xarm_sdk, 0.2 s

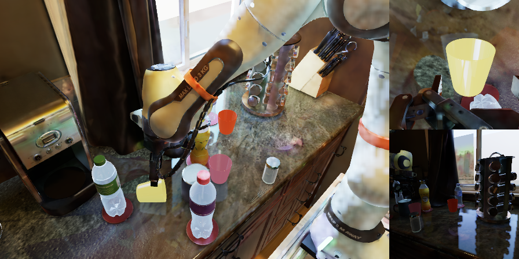R 459 285 99, -5 21 -98, -75 64 18, 88. Camera -7 548 749, 55 -50 -66, -67 -74 0
arm.set_servo_cartesian([458.6, 285.4, 98.5, 169.8, 6.9, -131.5])
arm.set_gripper_position(850)

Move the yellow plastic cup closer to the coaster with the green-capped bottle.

arm.set_servo_cartesian([458.2, 288.9, 79.7, 169.8, 7.0, -130.9])
